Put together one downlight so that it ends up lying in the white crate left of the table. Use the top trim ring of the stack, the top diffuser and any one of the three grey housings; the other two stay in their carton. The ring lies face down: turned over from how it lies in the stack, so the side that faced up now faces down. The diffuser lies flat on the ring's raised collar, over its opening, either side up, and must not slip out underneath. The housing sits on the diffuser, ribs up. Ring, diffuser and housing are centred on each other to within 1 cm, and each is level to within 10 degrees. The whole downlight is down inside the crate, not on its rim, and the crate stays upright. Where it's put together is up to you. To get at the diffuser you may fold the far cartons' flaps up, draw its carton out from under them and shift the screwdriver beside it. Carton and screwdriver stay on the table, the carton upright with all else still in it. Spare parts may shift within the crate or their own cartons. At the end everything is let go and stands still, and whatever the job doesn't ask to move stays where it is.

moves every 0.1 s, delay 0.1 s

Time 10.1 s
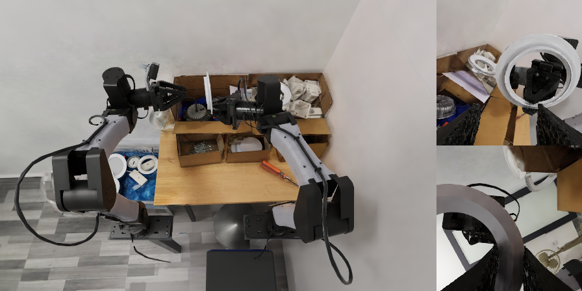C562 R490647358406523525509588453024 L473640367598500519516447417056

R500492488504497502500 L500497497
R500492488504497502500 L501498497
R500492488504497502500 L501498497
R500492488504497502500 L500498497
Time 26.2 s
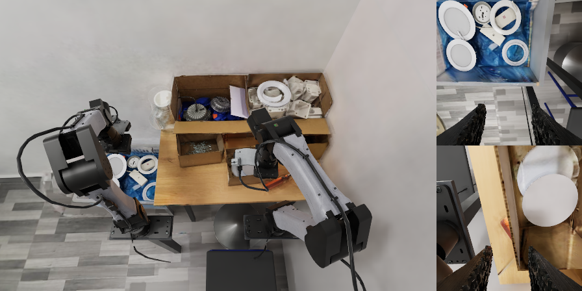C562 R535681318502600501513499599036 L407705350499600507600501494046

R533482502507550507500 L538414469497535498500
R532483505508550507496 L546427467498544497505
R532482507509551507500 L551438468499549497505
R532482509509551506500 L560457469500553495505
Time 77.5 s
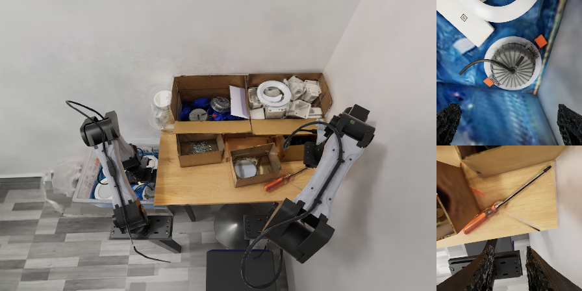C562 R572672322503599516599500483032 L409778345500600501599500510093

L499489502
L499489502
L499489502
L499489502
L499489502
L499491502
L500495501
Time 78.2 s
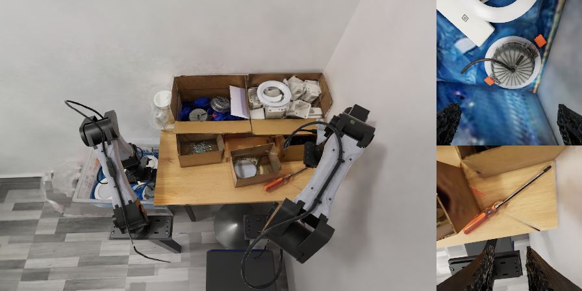C562 R572672322503599516599500483032 L409776345500600501600500510093

L501498499
L501500497
L501500498
hold
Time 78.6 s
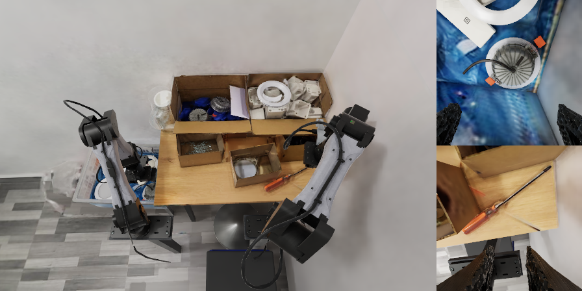C562 R572672322503599516599500483032 L408775346500600501600500510093

hold
hold
hold
hold
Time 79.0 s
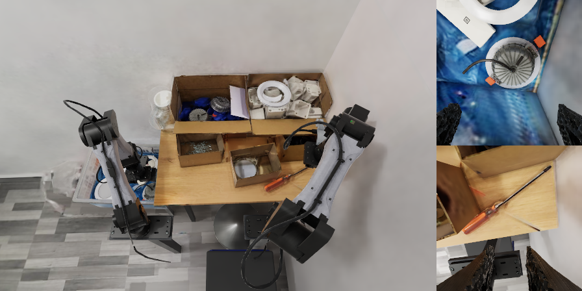C562 R572672322503599516599500483032 L409775346500600501600500509093

hold
hold
hold
hold
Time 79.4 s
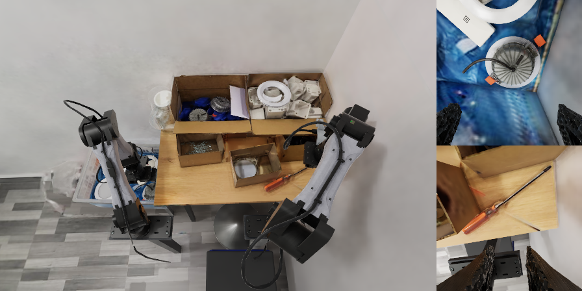C562 R572672322503599516599500483032 L409775345500600501600500509093

hold
hold
hold
hold
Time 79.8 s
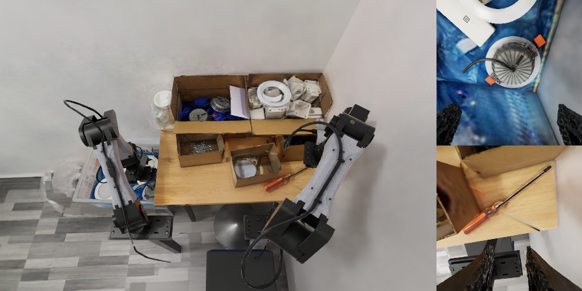C562 R572672322503599516599500483032 L409775345500600501600500509093

done
